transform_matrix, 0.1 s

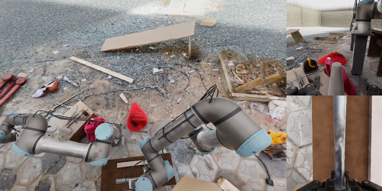R -305 50 494, 0 -3 -100, 100 0 0, 18. L 112 859 384, 16 -95 -28, -98 -17 3, 74. Camera -194 35 1471, 46 -3 -89, -10 -99 -2
right matrix: -0.001 1.000 0.001 -0.305 0.999 0.001 -0.035 0.050 -0.035 0.001 -0.999 0.494; gripper: 0.018
left matrix: 0.073 -0.985 0.158 0.112 -0.272 -0.172 -0.947 0.859 0.960 0.026 -0.280 0.384; gripper: 0.074

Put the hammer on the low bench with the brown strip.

right matrix: 0.000 1.000 0.000 -0.304 0.999 0.000 -0.036 0.052 -0.036 0.000 -0.999 0.492; gripper: 0.000
left matrix: 0.074 -0.984 0.160 0.112 -0.272 -0.175 -0.946 0.859 0.959 0.026 -0.281 0.384
